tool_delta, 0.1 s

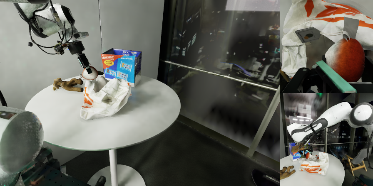R -268 282 803, 42 90 -13, -42 32 85, 66. Camera 460, 2 44 90, 100 -4 0

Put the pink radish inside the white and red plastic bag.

R463500512504505516460
